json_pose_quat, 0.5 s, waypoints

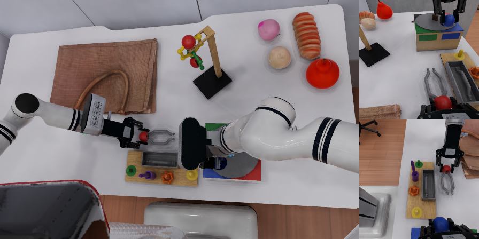R 234 -91 118, -2 46 -89, 100 5 0, 30. L 293 96 40, -5 -67 -74, -100 7 1, 33. Camera 134 -204 831, 25 23 -94, 5 -97 -22
{"right": {"position": [0.234, -0.091, 0.118], "rotation": [0.171, -0.670, -0.703, -0.166], "gripper": 0.030}, "left": {"position": [0.293, 0.096, 0.040], "rotation": [0.264, 0.637, -0.683, 0.242], "gripper": 0.033}}

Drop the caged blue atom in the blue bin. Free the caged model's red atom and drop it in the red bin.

{"right": {"position": [0.218, -0.129, 0.126], "rotation": [0.173, -0.675, -0.697, -0.166], "gripper": 0.000}, "left": {"position": [0.287, 0.095, 0.048], "rotation": [0.264, 0.635, -0.683, 0.244], "gripper": 0.000}}
